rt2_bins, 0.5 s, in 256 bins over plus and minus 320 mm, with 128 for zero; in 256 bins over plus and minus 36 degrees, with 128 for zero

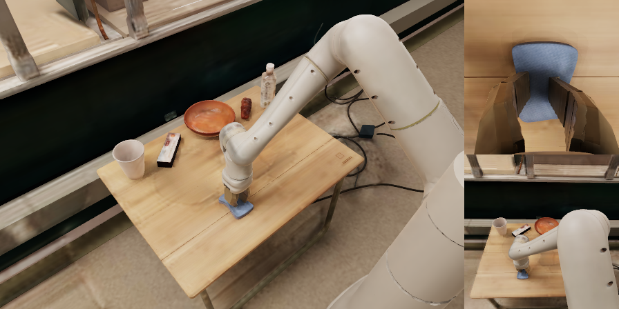R 511 95 17, 1 1 -100, 0 100 1, 64. Camera 20 542 952, 52 -45 -73, -65 -76 0

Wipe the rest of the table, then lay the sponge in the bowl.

0 128 82 128 128 128 128 211
